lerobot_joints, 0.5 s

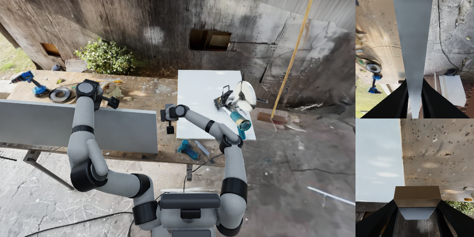R joints -75 8 -63 -72 -54 -32 -64, 566 80 172, 50 2 -86, -5 100 -1, 52. L joints -9 153 18 -99 43 -15 -86, 427 425 436, 3 35 -94, -100 8 -1, 17. Camera -127 38 1149, 57 -1 -82, -2 -100 0
{"right_j1.pos": -74.7, "right_j2.pos": 8.4, "right_j3.pos": -63.0, "right_j4.pos": -72.1, "right_j5.pos": -54.2, "right_j6.pos": -32.5, "right_j7.pos": -64.2, "right_grip.pos": 57, "left_j1.pos": -9.3, "left_j2.pos": 153.4, "left_j3.pos": 18.2, "left_j4.pos": -98.6, "left_j5.pos": 43.1, "left_j6.pos": -14.5, "left_j7.pos": -86.0, "left_grip.pos": 19}

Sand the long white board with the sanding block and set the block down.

{"right_j1.pos": -67.6, "right_j2.pos": -2.6, "right_j3.pos": -59.0, "right_j4.pos": -59.0, "right_j5.pos": -66.4, "right_j6.pos": -36.0, "right_j7.pos": -59.3, "right_grip.pos": 15, "left_j1.pos": -9.3, "left_j2.pos": 153.4, "left_j3.pos": 18.2, "left_j4.pos": -98.6, "left_j5.pos": 43.1, "left_j6.pos": -14.5, "left_j7.pos": -86.0, "left_grip.pos": 0}
